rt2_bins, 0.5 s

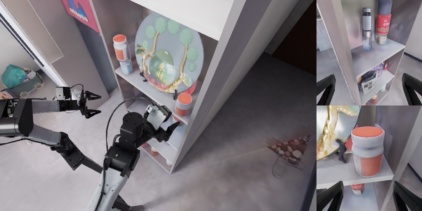R 375 -156 401, 96 -13 -26, -14 -99 0, 75. L 274 260 186, 77 -60 -19, -61 -79 1, 98. Camera 138 -305 921, 40 35 -85, 66 -75 0

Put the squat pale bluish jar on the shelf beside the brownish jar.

0 165 121 125 128 127 126 63 128 128 128 128 128 128 0
